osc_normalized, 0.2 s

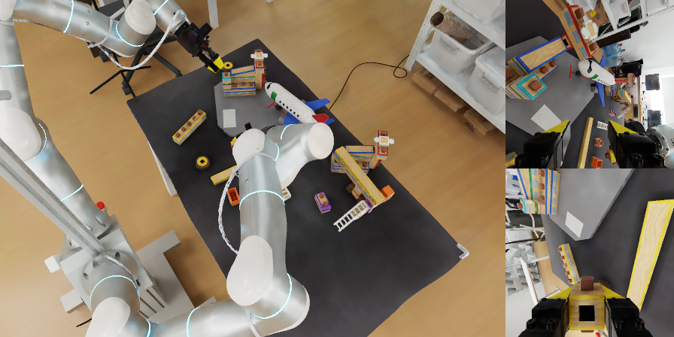R 556 32 138, -29 69 -66, -5 -70 -71, 31. L 652 305 211, 33 -75 -57, 14 -56 82, 44. Camera 181 -611 1260, 28 41 -87, 83 -56 0

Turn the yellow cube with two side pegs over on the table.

[0.067, 0.278, 0.080, 0.142, 0.378, -0.199, 1.00, -0.184, 0.028, -0.031, -0.279, -0.274, -0.066, -0.03]
